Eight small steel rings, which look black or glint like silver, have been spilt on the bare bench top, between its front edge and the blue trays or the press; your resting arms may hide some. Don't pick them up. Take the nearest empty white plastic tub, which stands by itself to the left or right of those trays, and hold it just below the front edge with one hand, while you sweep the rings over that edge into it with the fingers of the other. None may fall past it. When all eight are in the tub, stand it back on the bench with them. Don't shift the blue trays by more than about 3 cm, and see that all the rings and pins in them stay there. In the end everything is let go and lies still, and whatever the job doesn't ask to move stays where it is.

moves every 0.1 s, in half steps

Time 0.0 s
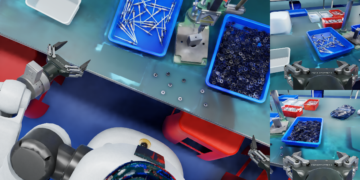C580 R614774260514557581598502482102e547735131 L458773332553556564577499436102e397726195

R495522509494500501494 L495504509499498503500
R490544516490502502493 L489510519
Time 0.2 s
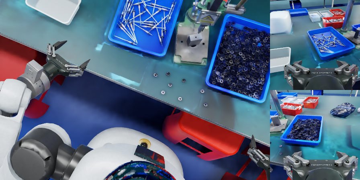C580 R613777261514560579598502481099e548736131 L458773333552557564577500437102e396727197

R471568538484502503483 L485516529500496504490e471496531
R457588554478502506487e588514509 L479522534497494508490e463492539
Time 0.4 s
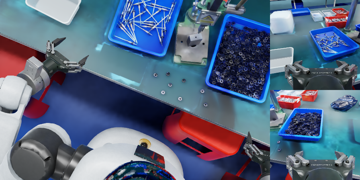C580 R611785265515565574598502478090e554738133 L456774337550558565579501438097e394727200

R419584582477498507478e728454501 L476526538495494509484
R394590590472496506484 L471526547498492510489
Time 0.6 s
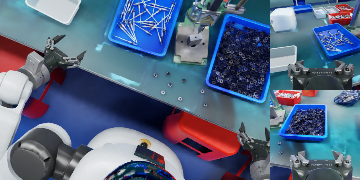C580 R605791273514569571597504477077e572736134 L454777341546560565580503440088e391728205

R351582592463496506476e796484637 L468530555498490510483e466504560
R321578589456498505483e752534717 L467532557496490511488e460496570
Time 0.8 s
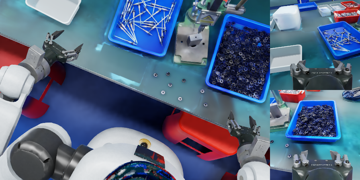C580 R594796283512573567597507476063e591737143 L450780347541562566582506443078e388729211

R303552560450498501475e694560762 L465536558495490513483
R291530534446496499483e617588787 L465536558497490512488
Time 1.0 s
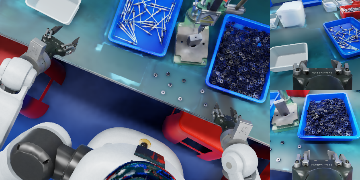C580 R581799289510579560596509473049e603742158 L447783353536565567584509446069e385730218

R296502499445494495476e543600769 L468532555496490511484e472494566
R301478472445490495483e664412916 L467530551496490511489e466480569
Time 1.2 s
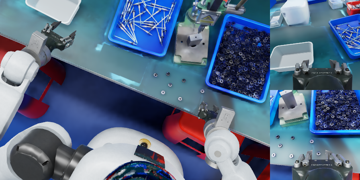C580 R565799291507586551595510471035e609747177 L444786359531567567585512449060e382729225

R351470475462488494490e659374856 L481520529499496507493
R403492457455490484486e631318869 L483518521498496505492
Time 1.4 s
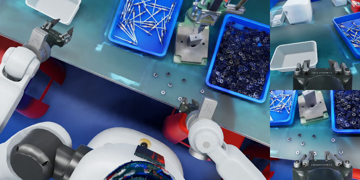C580 R548796293500589546595514474027e618743201 L442788361529568567586513450055e380728229

R430516454451494481487e566314842 L481518529498494505493e479480545
R460526477459498479485e512350770 L482516533498494505492e473468550
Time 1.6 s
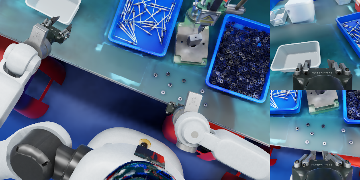C580 R539798288501595531596508474017e623732227 L440789365526569568587514452050e379727233

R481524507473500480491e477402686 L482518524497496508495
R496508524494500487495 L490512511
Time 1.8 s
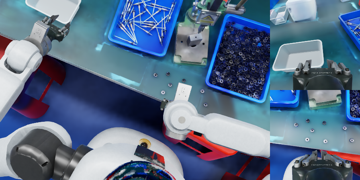C580 R538799290507597525596500473011e621723244 L439791367524570568587516453047e377725237

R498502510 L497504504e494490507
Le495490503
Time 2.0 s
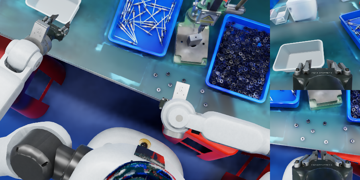C580 R537800290508597525596499473010e620722245 L439791367523570568587516453046e377725238

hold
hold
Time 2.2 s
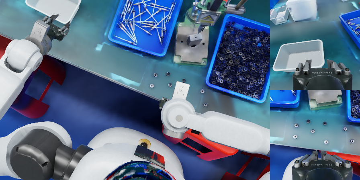C580 R537800290508597525596499473010e620722245 L439791367523570568587516453046e377724238

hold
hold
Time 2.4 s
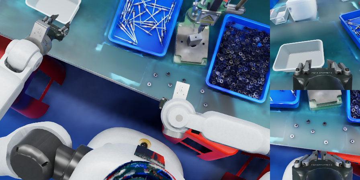C580 R538800290508597525596499473010e620722245 L439791367523570567587516453046e377724238

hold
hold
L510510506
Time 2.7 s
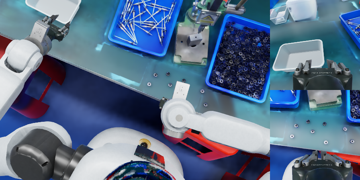C580 R538799290508597525596499473010e620722245 L439791367523570567587516453046e377725238

L521520512500498500500
L526530523501498497493e493492550
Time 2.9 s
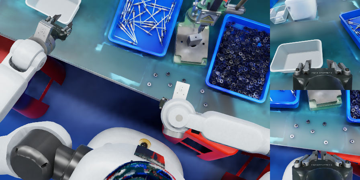C580 R538799290508597525596499473010e620722245 L442794369523570568587516454045e377725241

L523536531499498498493e487480566
L510542535499500503487
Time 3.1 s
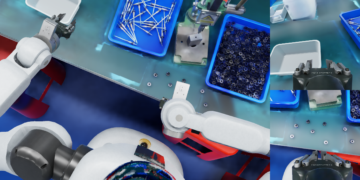C580 R538800290508597525596499473010e620722245 L444798372523570568588516454039e376724248

L512540539500500500490
L507536534500500500488e499488558
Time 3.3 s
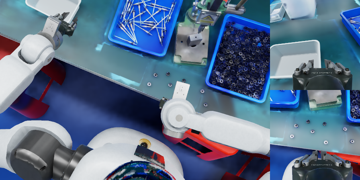C580 R538800290508597525596499473010e620722245 L446802376523570568588515454032e377724253

L506530532501500502492e495476560
L500518518499500503469
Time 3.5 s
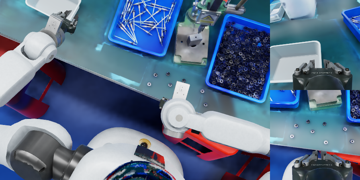C580 R538800290508597525596499473010e620722245 L446804378523570568587516454021e376722258

L498506505498500501473
L499498503500500500484
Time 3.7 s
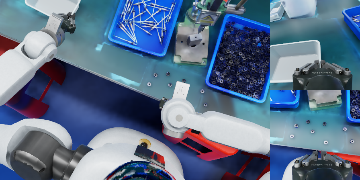C580 R538800290508597525596499473010e620722245 L446805379523570568587516454003e376722259

hold
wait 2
L500482500
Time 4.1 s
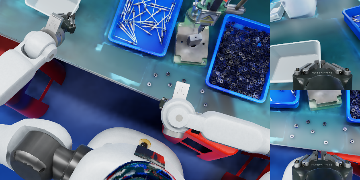C580 R538800290508597525596499473010e620722245 L446804379523570568587516454003e376722259

L500464500
L503454501e483454515
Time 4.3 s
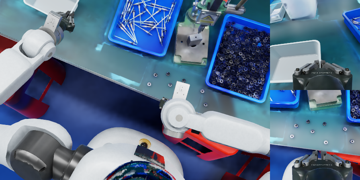C580 R538800290508597525596499473010e620722245 L445801379523570567588515454003e375719259

L504454500e480444523
L503472501
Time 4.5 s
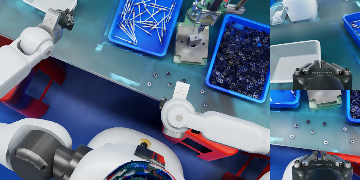C580 R538800290508597525596499473010e620722245 L446796379523570568588516454003e373714261

L502492499
hold
